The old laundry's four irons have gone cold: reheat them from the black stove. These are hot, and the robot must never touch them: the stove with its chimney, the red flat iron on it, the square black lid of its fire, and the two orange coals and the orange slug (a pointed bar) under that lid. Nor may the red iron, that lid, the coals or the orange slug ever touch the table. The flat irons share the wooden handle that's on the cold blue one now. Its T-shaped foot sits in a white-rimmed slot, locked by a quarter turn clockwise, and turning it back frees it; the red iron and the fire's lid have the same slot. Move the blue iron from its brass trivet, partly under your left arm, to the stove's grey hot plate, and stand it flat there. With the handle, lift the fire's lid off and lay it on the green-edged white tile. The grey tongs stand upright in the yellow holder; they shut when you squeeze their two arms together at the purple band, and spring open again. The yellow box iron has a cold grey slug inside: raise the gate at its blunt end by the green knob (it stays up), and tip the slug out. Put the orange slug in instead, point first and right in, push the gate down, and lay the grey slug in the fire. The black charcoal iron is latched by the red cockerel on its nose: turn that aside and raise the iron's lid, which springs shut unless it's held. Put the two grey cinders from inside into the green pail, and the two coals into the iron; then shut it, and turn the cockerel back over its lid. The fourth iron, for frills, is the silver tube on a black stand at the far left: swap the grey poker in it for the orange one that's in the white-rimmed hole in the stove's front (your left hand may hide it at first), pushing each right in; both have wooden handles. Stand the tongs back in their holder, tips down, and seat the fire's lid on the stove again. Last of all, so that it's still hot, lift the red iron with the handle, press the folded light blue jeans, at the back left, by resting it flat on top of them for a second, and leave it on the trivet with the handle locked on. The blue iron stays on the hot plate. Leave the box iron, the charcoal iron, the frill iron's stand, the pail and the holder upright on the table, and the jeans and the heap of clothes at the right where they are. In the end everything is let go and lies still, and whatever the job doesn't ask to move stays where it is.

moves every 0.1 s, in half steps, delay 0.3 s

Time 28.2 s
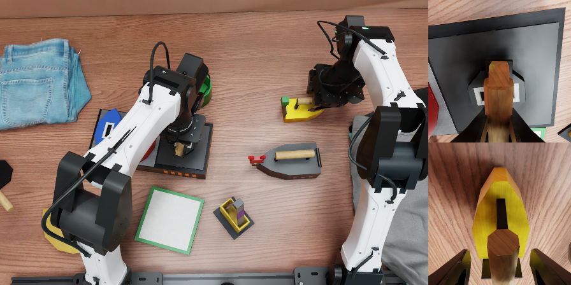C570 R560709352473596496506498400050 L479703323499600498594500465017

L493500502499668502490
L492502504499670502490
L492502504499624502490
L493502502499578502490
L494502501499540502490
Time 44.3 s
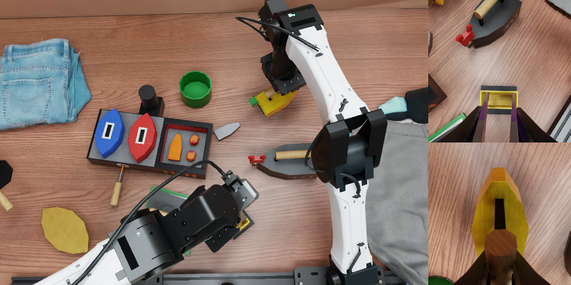C570 R539698355508600502543498410018 L506677278548580536562498422028

L461454561507464498500
L459474557503468500500
L453478565502464501500
L447480570500462500500
L452480567500464500500
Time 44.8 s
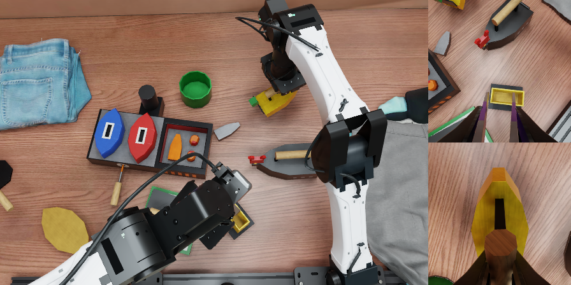C570 R539698355508600502543498410018 L502668282544579543570499429028

R490498490499506504490 L450482565500464503500
R480494480498512509490 L445482569499462502500
R477494475497514510490 L450482563502466501500
R466488459495522516490 L447482563502464501500
R456474452497528523490 L444482568500462503500
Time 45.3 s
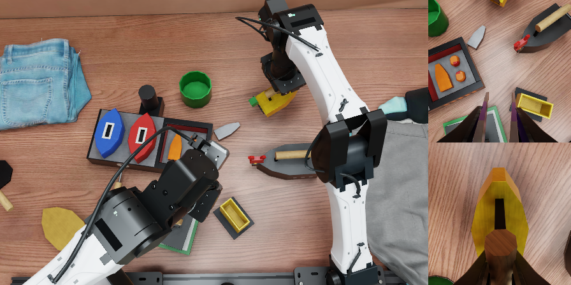C570 R538698355508600502543498410018 L493668294532581550584499446028

R456462452499528524490 L449482564500466503500
R447450450501532528490 L446486564500464503500
R443450446500534530490 L442486566500462503500
R450458450498530526490 L449486557500466503500
R447468444498530526490 L456504545502474501500
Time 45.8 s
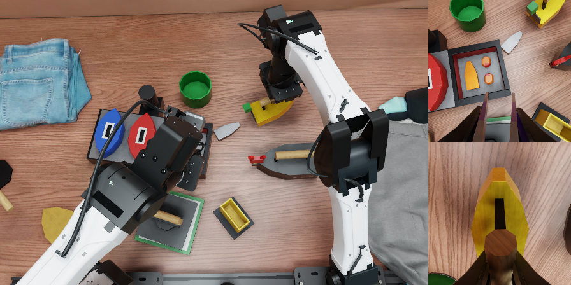C570 R535700349500600496530496405018 L484668305519582553594500467028

R448474443498530526490 L462518537502480501500
R454476442496528525490 L466524532502484501500
R457478447497522523490 L471542515496488505500
R463482457500518520490 L477540507496492505500
R467484457498514516490 L480534507499494504500
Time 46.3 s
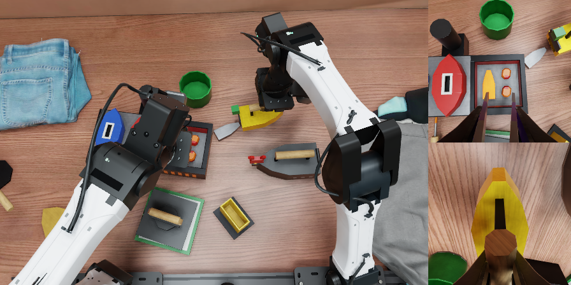C570 R527698341486599496511498401018 L477670315510582556599499483028

R470484460499512514490 L480528507500494503500
R472482464500510513490 L481524505500494503500
R475482466500508513490 L482520504
R475482466500506513490 L482516504
R476482469500506513490 L481516505
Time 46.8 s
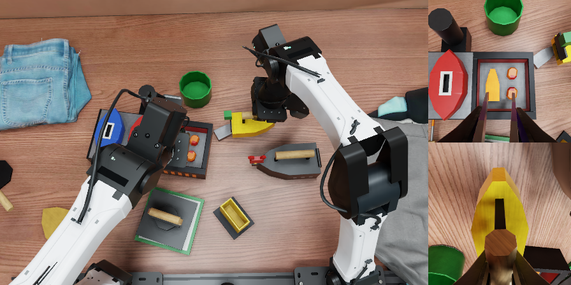C570 R524699337480598497503498400018 L476677316509583555599500485028

R477482470500506513490 L481512505
R479480474502504511490 L482506504
R483478477501502508490 L485502504
R484478478501502508490 L485500504
R485478481501500508490 L488500503
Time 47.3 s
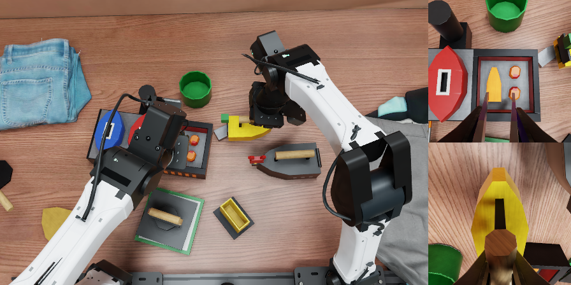C570 R522700334478597498499498400018 L475680316508583555599500486028

R486478479501500508490 L489498502
R485478481501500508490 L493496502
R486480485502500507490 L494496501
R490488490 L497496500
R496498495
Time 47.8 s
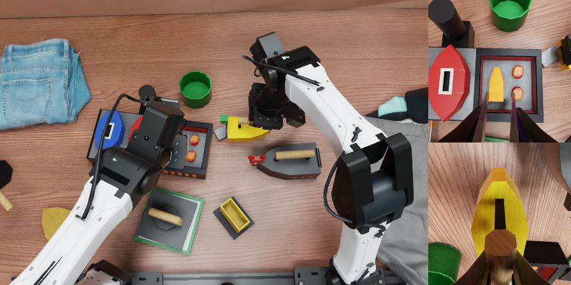C570 R521699333477597498499498400018 L474681317507583555599500487028

R500504497
hold
hold
hold
hold
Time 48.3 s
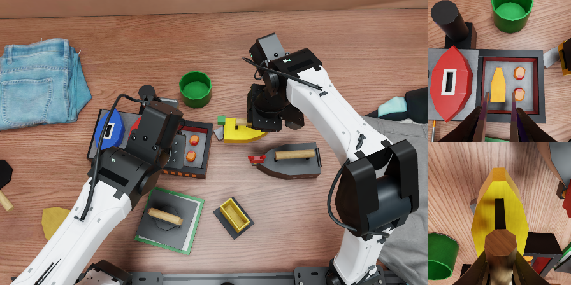C570 R520697331474597499499498400018 L473680317507583556599501487028

L499508502496500502500
L499516504493500502500
L501526508492500504500
L503536510489500504500
L506536509489500504500
L506534509489500504500
L505530506492500504500
L506528509493500502500
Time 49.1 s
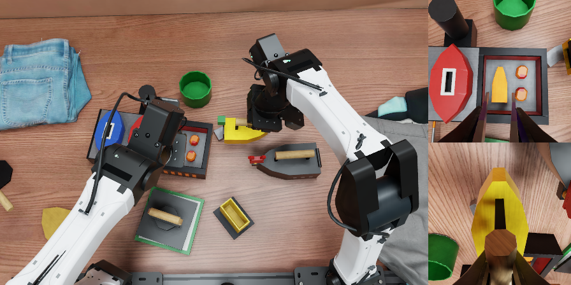C570 R520697331474597499499498400018 L473683318505584553599502487028

L506526509493500502500
L505530506492500504500
L505528506492500504500
L504520505
L503514502
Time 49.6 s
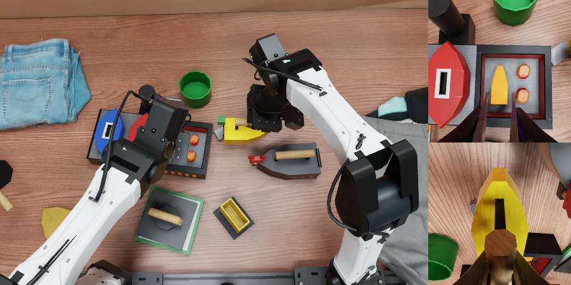C570 R520697331474597499499498400018 L474687319504586551599503487028

L503510502
L503510502
L503510502
L503508502
L503502502
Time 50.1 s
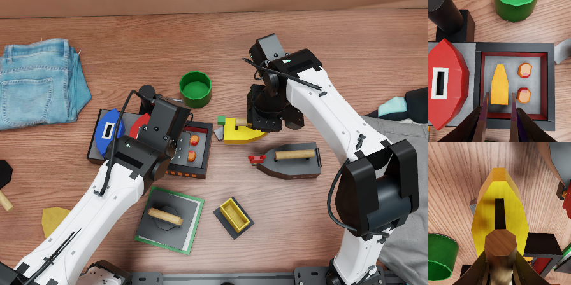C570 R520697331474597499499498400018 L474689319503587549599504487028

hold
L503498502
L503498502
L503496502
L502496501
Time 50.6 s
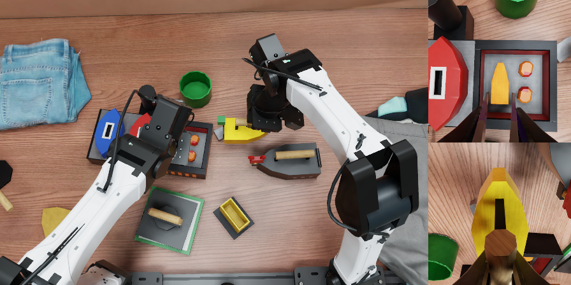C570 R520697331474597499499498400018 L474690319502588547599505487028

L502496501
L502496501
L502496501
L502496501
L502496501501500498486
L502496501501500498486
L502496501501500498491
L502496501501500498492
L502496501501500498492
L502496501
L502496501
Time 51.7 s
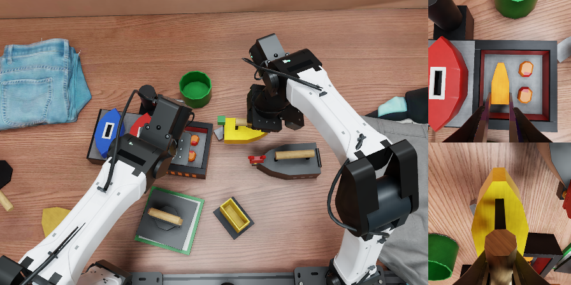C570 R520697331474597499499498400018 L474690319502588548599505487023

L503478502
L502460504
L504434505
L504420505
L507424508501510498490
L507436508501518498490
L506468505497532500490
L506490505496540502490
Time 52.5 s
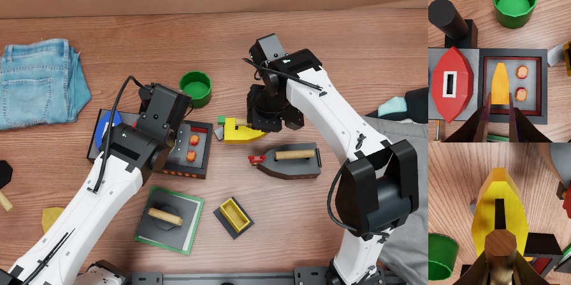C570 R520697331474597499499498400018 L474679320502587549599504487023

L509504504495548504490
L515506504495552504490
L516506505496556502490
L516504505497558500490
L516504505498558499490
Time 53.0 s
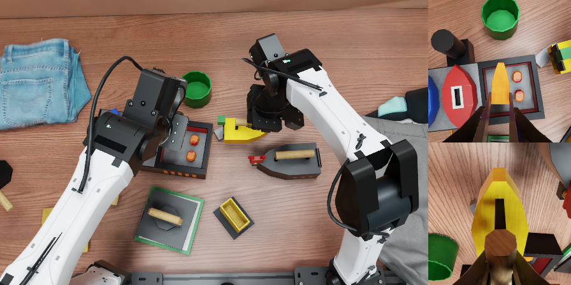C570 R520697331474597499499498400018 L475672323512587548594506466023

L519504505498560499490
L520504503497560498490
L522506501497560498490
L522504501498560496490
L520504500498560496490
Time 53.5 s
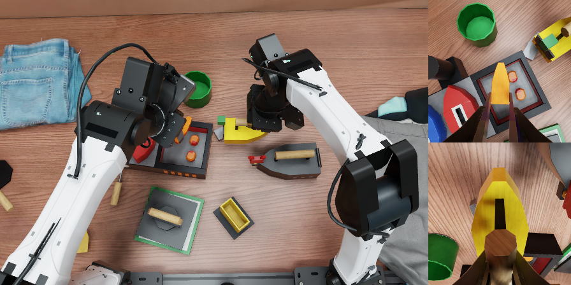C570 R520697331474597499499498400018 L477672325524587542580507440023

L519502502498560496490
L519502502499560494490
L520502503500560493490
L522502501500558493490
L522504501500556493490
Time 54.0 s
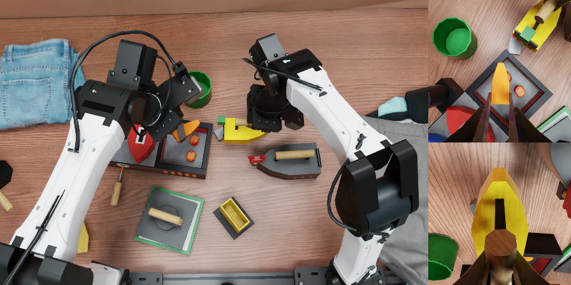C570 R520697331474597499499498400018 L479673326535589530555506417023

L522504501500554493490
L520508503500542493490
L520510503499530492490
L520510497497520490490
L521512496496514492490
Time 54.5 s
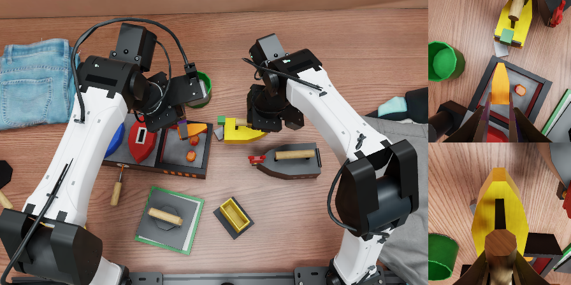C570 R520697331474597499499498400018 L482674328543589515523506403023

L522512494496512492490
L519512495494510491490
L516508495494508491490
L516508495493506492490
L515506494493504492490
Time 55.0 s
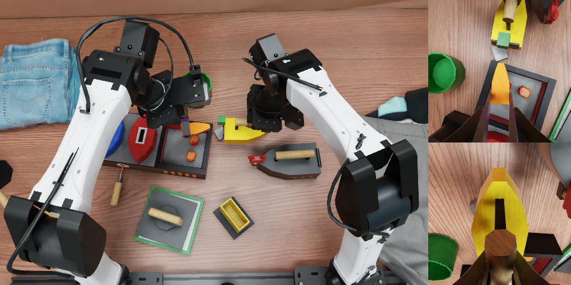C570 R520697331474597499499498400018 L483675329544589513516507402023

L515504494494504491490
L515502494494504491490
L512502494495504494490
L508504496496502495490
L505500496
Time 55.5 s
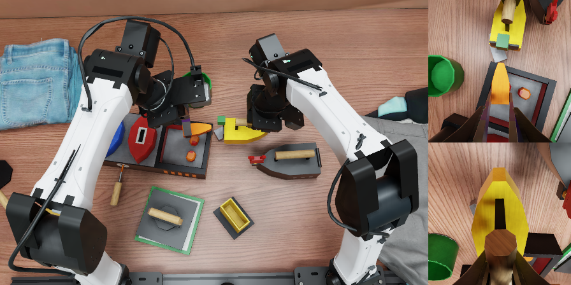C570 R520697331474597499499498400018 L484676329546588512514506401023

L502500497
hold
hold
hold
hold
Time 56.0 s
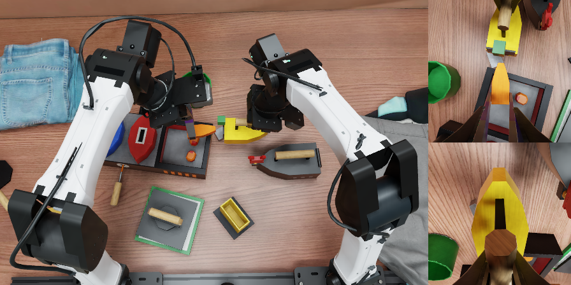C570 R520697331474597499499498400018 L485676329548587510513504401023

L503508502499502502490
L508514506
L510516507
L513516510
L512516511500502500490
L510516510
L510516507500502500490
L514514505
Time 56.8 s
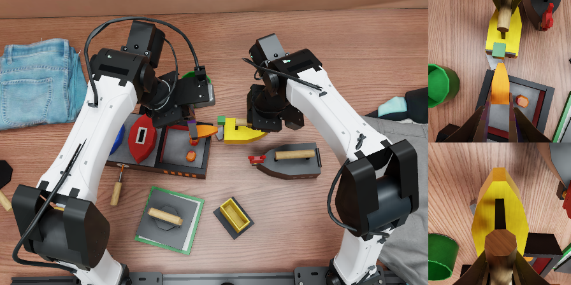C570 R520697331474597499499498400018 L486678329548587509512504401023

L510512503
L506512499
L501512498
L501510498
L501510498
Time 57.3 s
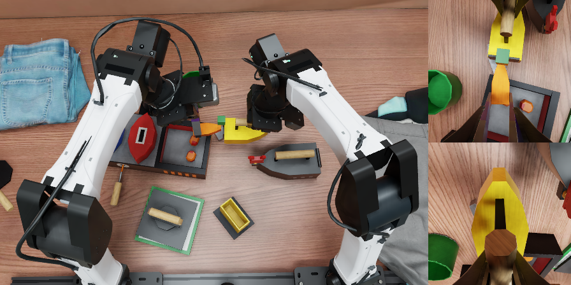C570 R520697331474597499499498400018 L488679331549587509511505401023

L501510498
L501510498
L501510498
L500508497
L498506499
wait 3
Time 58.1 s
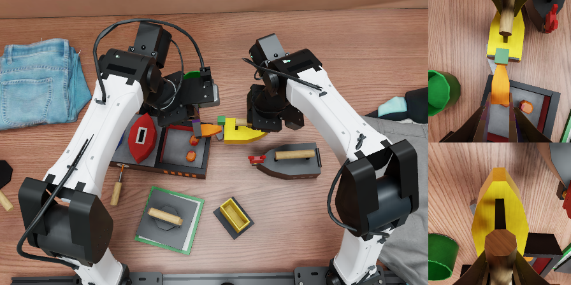C570 R520697331474597499499498400018 L488680330549587509510504401023

R497500500 L504500498500502500490
R494500498500498500490 L508500496
R489500494 L512500494500506500490
R485500494499496502490 L516500492500506500490
R483500492499494502490 L517500491500506500490
R483500492 L520498490500508500490
R482500491499494502490 L518498489500508500490
R482500491 L517498491500508500490
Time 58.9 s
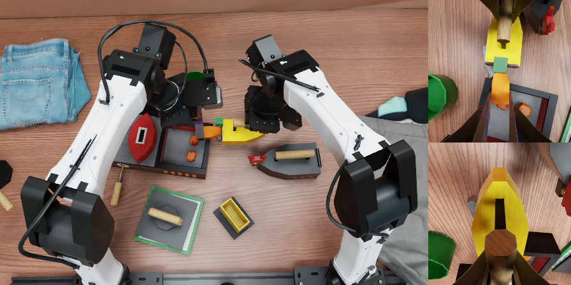C570 R518697331474597498500498400018 L490681329549587507509504400023

R488500493 L512496494
R489500494499496502490 L510496493
R489500494 L510494493
R489500494 L510496493500504500490
R489500494 L508494496
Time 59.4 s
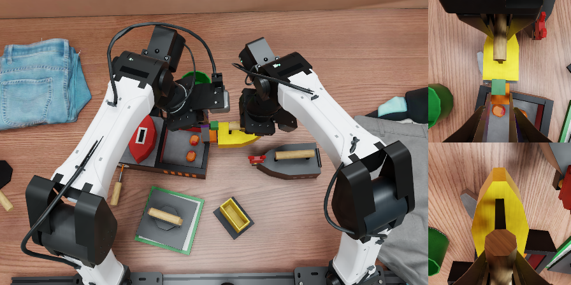C570 R516697329475597498503498400018 L493681328549587505505503400023

R492502497 L504498498
R494504498 L502502501
R496506499 L502504501499502502490
R496508499 L502508501
R496506499 L502506501
